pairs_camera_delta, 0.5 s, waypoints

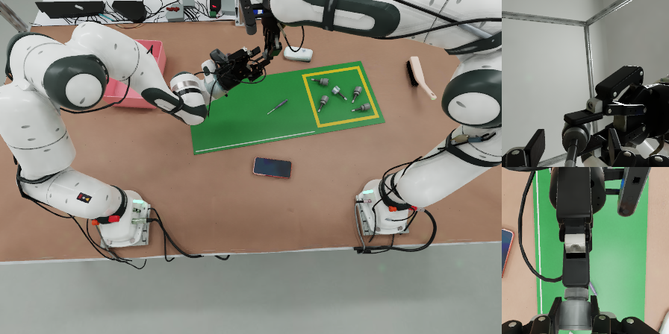R 59 -374 797, -5 32 95, -20 -93 30, 31. L 41 -369 807, 83 -33 -46, -53 -16 -84, 64. Camera 1018, 1 -31 -95

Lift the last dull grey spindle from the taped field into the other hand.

R: position x=-5 y=+1 z=+3 grip=-30 | L: position x=+0 y=+0 z=+0 rotation rx=+0.0 ry=-0.1 rz=+0.0 grip=-4
